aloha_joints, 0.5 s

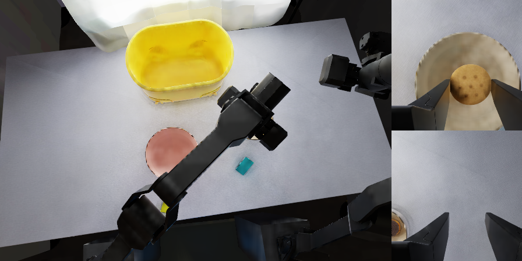R joints -20 110 121 -86 1 0, 375 -387 222, 23 -9 -97, -35 -94 1, 33. L joints -50 136 127 -55 0 0, 362 -187 94, 28 -35 -89, -77 -64 1, 33. Camera 157 -4 757, 27 -3 -96, -10 -99 0
[-0.876, 2.372, 2.220, -0.954, 0.005, -0.004, 0.38, -0.345, 1.922, 2.109, -1.508, 0.011, 0.007, 0.38]

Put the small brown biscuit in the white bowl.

[-0.878, 2.371, 2.140, -0.874, 0.005, -0.003, 0.30, -0.345, 1.922, 2.109, -1.508, 0.011, 0.007, 0.38]
